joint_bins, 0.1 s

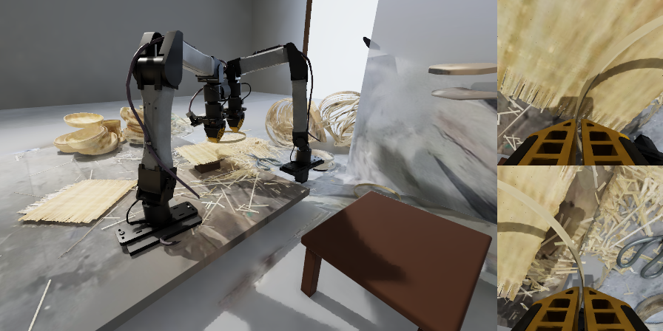R joints 38 96 83 -78 0 11, 234 -127 223, -2 0 -100, 45 -89 -1, 2. L joints -60 103 91 -77 1 -86, 167 17 219, -1 -1 -100, 44 -90 1, 2. Camera -520 437 458, 70 -59 -40, -65 -76 0

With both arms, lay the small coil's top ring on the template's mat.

131 133 132 130 128 131 0 132 124 121 131 128 132 0
